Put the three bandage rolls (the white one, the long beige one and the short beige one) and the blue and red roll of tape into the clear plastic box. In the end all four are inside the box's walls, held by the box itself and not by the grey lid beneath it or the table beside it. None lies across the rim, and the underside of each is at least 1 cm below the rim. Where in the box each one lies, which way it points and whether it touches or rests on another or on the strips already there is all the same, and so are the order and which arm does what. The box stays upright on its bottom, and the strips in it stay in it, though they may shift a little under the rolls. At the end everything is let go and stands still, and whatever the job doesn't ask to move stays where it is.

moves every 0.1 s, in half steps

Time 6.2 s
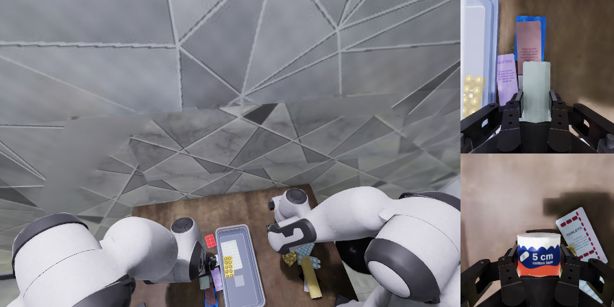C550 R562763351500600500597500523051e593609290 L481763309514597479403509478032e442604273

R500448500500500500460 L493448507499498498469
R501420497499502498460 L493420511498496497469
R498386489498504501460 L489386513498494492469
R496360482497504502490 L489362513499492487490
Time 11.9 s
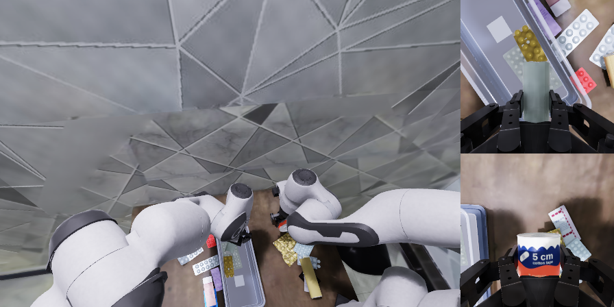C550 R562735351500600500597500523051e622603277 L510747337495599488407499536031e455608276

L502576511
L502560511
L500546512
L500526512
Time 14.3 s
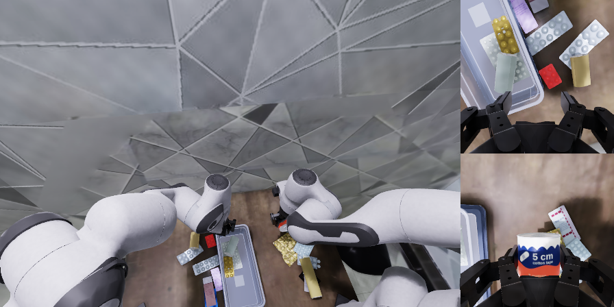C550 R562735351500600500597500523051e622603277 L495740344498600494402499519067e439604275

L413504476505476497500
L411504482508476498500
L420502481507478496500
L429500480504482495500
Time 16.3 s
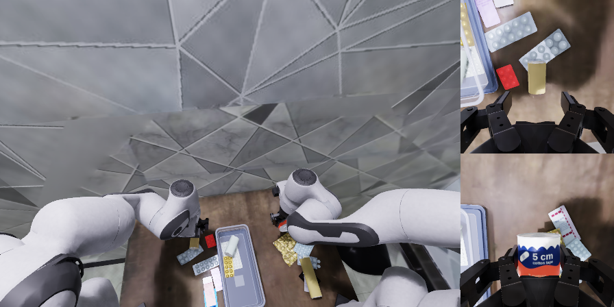C550 R562735351500600500597500523051e622603277 L469742344499600499400499500067e423603271

L502498492
L502498496
hold
L504502502
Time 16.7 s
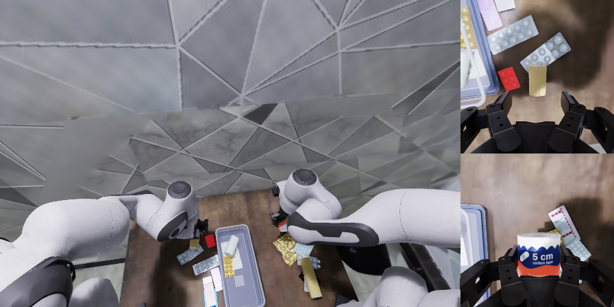C550 R562735351500600500597500523051e622603277 L469741343501600499400501499067e420603269

L502502503
L500502504
L499502506
L499502506
L499502506
L499502506
L499502506
L499502506
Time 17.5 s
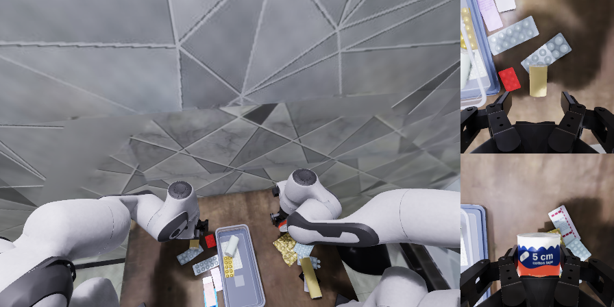C550 R562735351500600500597500523051e622603277 L470741343501600499400501499067e420603269

L499502506
L500502504
hold
hold
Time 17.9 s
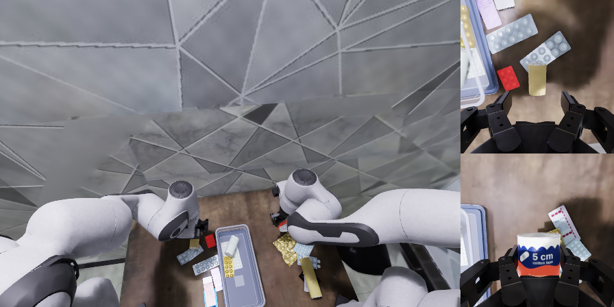C550 R562735351500600500597500523051e622603277 L469742343500600499400500499067e421603270

hold
hold
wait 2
R488500484500502500490 L502520499
R476500468501504502490 L500542500
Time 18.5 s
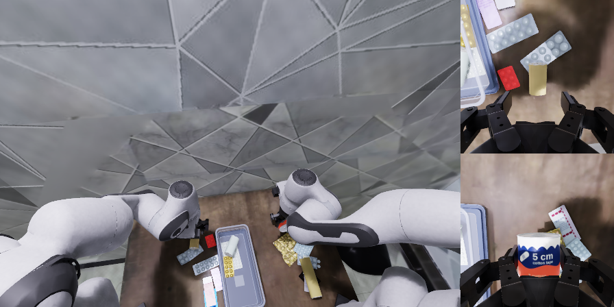C550 R561735351500600500597500524051e622603277 L470742344500600500400500499067e423603271

R458500446503512501490 L497570499
R444498428504522502490 L494592499
R441496423507528503490 L491596496
R440494417507532503490 L489588497500504504500
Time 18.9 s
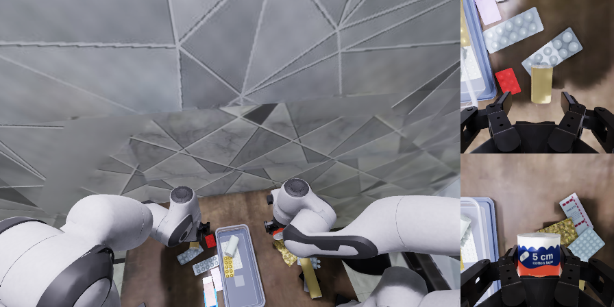C550 R555736342501600501599498517051e621603275 L471752343502600499400502497067e435604277

R439492415508534505490 L487576498501504506500
R438490414508536505490 L491566501503504505500
R453490435505528504490 L494546501502504503500
R453490435505528504490 L496534505
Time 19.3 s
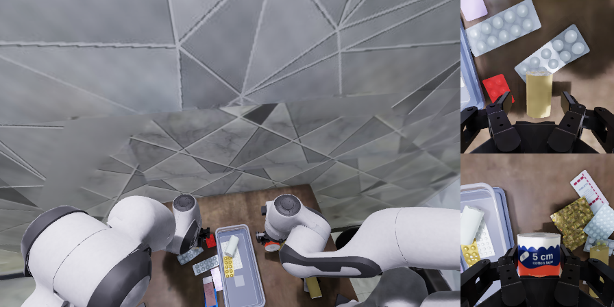C550 R547736331502600504600498503051e621603272 L470762343500600500400500498067e447607281

R451492432505530504490 L495526508
R443492422505534504490 L495522508
R453492435505528504490 L497516507
R450494430505528504490 L496510505
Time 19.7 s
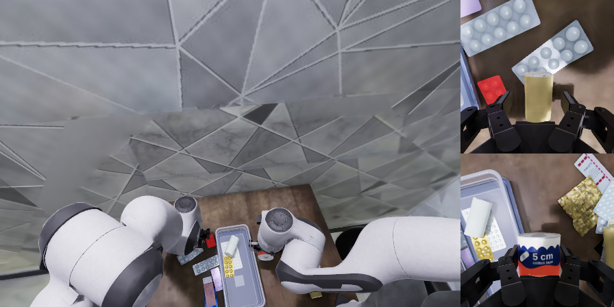C550 R540736323502600507600498491051e619603270 L470764343500600500400500498067e451609283

R449494428505532504490 L498506504
R441494419505536504490 L498504504
R452494433502528503490
R448496431502528503490
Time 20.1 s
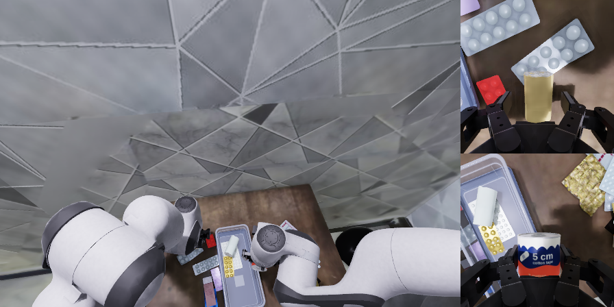C550 R534736313503599510598499479051e618603268 L470765343500600500400500499067e452609283

R446496430501532502490
R436498422503536501490
R444498436500528500490
R448518438501530497490
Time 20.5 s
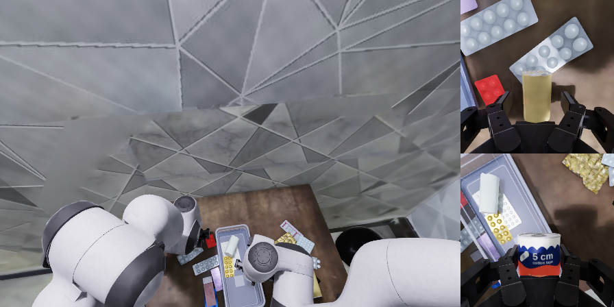C550 R528735305502599512595502469051e616603267 L469765344500600500400500499067e452609284

R452538440500534496490
R450550441500536496490
R457572453501528497490 L500502500500500500460
R462588469502520499490 L500502500500500500460
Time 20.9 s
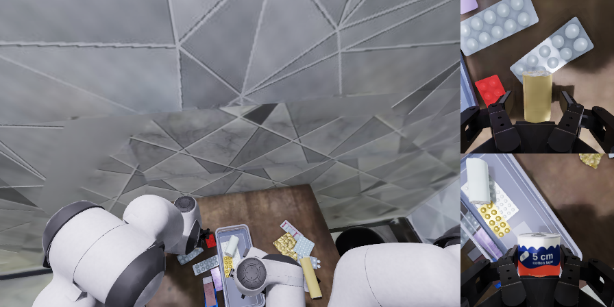C550 R524741298505599512590500457051e608603269 L469765344500600500400500499063e452609284

R474588485502516499490 L500502500500500500460
R480586494499512498490 L500502500500500500460
R480580498500510500490 L500500500500500500460
R479562504500508500490 L500488500500500500463
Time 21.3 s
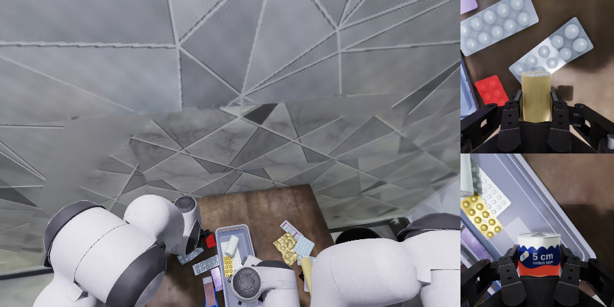C550 R523754295507599512589499454051e595606273 L469765343500600500400500499034e452609284

R480550505501508502490 L500476500500500500466
R481530507501508502490 L500448500500500500466
R481516507501508502490 L502420496499498498466
R483506506501506502490 L508396486
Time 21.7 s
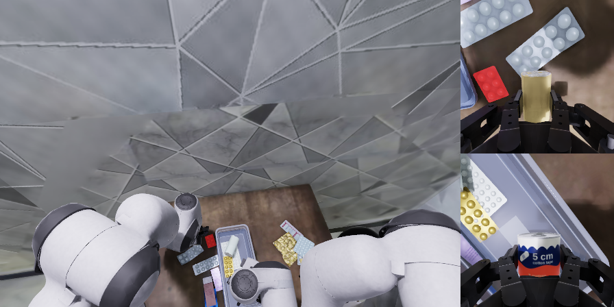C550 R523759295507599511589499454051e589608276 L468761347497600503400497502034e447608282

R484500508502506503490 L509384473494496494490
R485500507502506503490 L508390467493496493490
R485500507502506503490 L506390464493494493490
R489502505 L501390467493494493490
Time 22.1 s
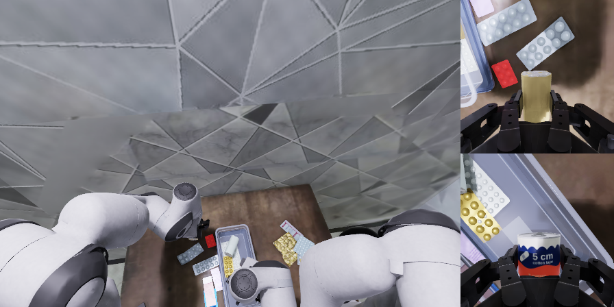C550 R521759296506599512588500452051e589608276 L470746347498600502400498501034e429603275

R492502502 L497414469495496496490
R494504499500502500519 L496440474496496498490
R498504497500500500519 L494466475
R500502496500500500519 L493486476
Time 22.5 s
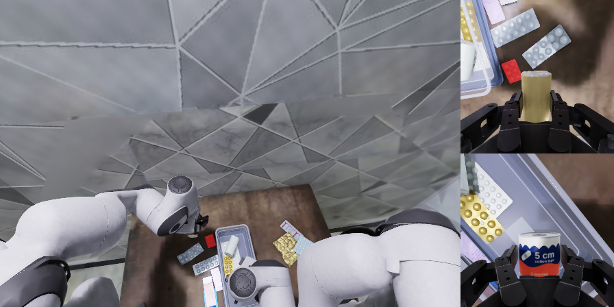C550 R521760296506599512587500451057e588608277 L470738346501600501400501500034e418603269

R500502496500500500513 L493496476
R501486497 L493498476
R502470499 L491498477
R502440499 L493496481
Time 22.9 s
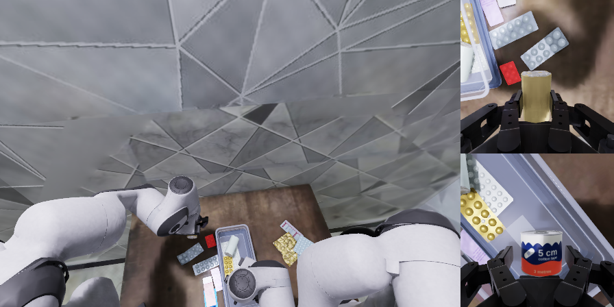C550 R520759296506599512587501451070e589608276 L470737345499600500400499500034e417603269

R504412500499498498500 L498496485
R511406498 L500496488
R529400501493488500500 L500498493e481502500
R548400506488480503500
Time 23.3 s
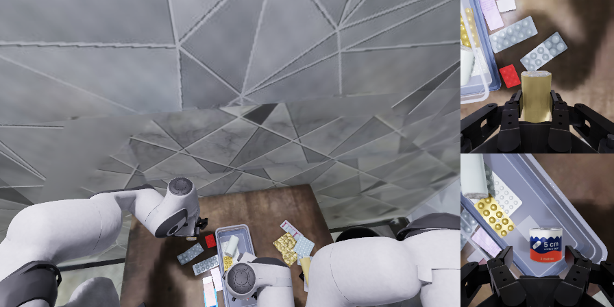C550 R518749297505599511587501451070e597605273 L469737343499600500400499499034e415603268

R564408508484476505500
R589434516483472506500
R608458519480470505500
R619480518478468506500 L502502503
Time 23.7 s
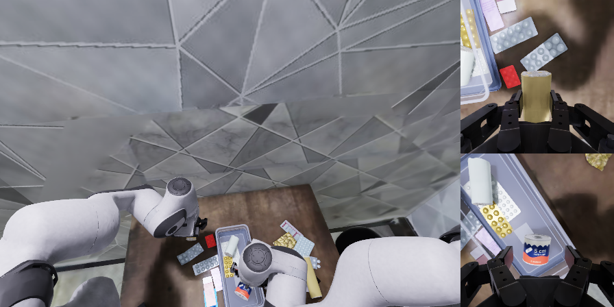C550 R526740301501600504592501462070e611603270 L469737343500600500400500499034e414603268

R623492516475468506500
R619496514474466507500 L500500504
R614496510474466507500 L499500506
R608494509474466507500 L499500506
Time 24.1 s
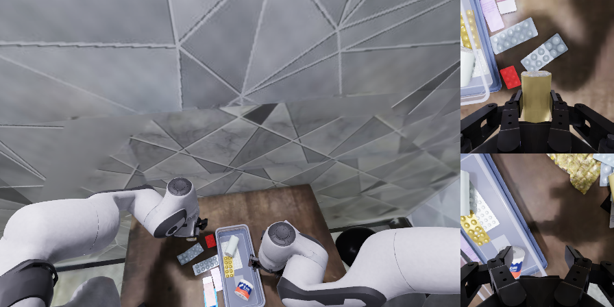C550 R542741307500600494597499475070e622603270 L469737343500600499400500499034e414603268

R607494507472466508500 L500500504
R604494509472466508500 L500500504
R605496511472466508500 L500500504
R604496513474466507500 L500500504
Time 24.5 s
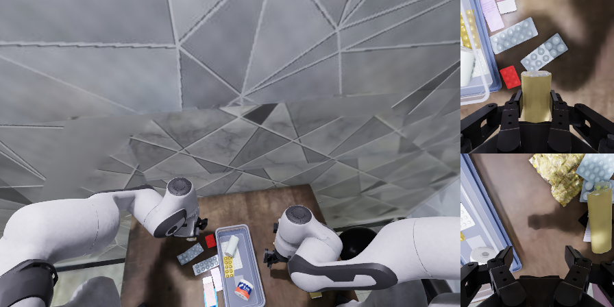C550 R554741311500599483599498487070e630604270 L469737343500600499400500499034e414603268

R604496513474466507500 L500500504
R604496516475466506500
R601496516474468504500
R591494515476470503500
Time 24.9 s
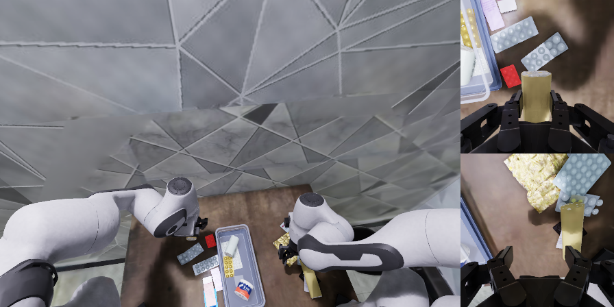C550 R570742315502596471600498502070e634605270 L469737343500600500400500499034e414603268

R570492511480474503500
R558494511485478502500
R549496507489482502500
R546498507489484502500
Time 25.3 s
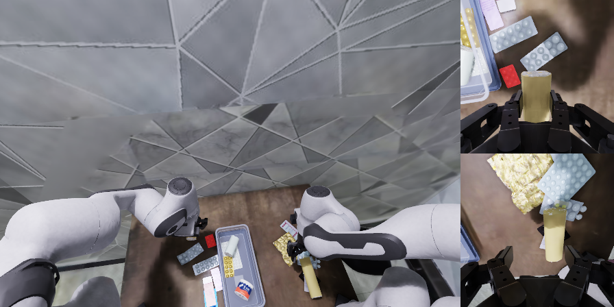C550 R578742318504594466600499510070e635605271 L469737343500600500400500499034e414603268

R543498504491486501500
R537496503491488501500
R533496501491490501500
R531494500491490501500
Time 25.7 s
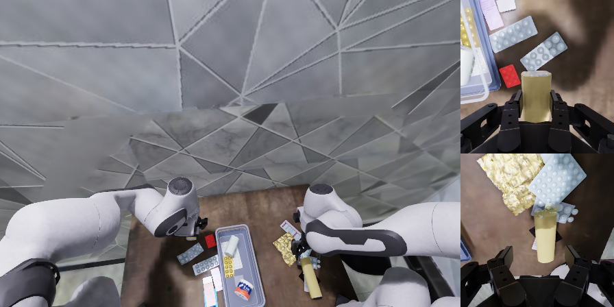C550 R582743320505593465599499512070e635605271 L469737343499600500400499499034e414603268

R529494498492490502500
R531496500492490502500
R524496497492492502500
R520494495492492502500
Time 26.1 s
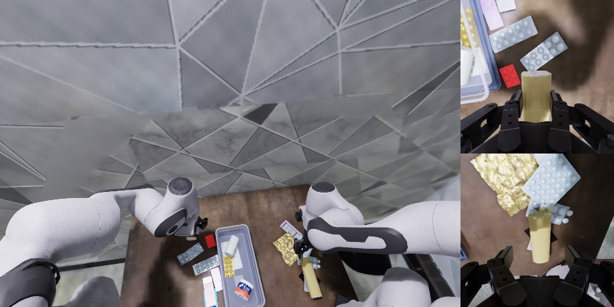C550 R585743321506593464599499513070e635605271 L469737343499600500400499499034e414603268

R515494493494492501500
R512494493494492501500
R511494491494492501500
R511494491494492501500
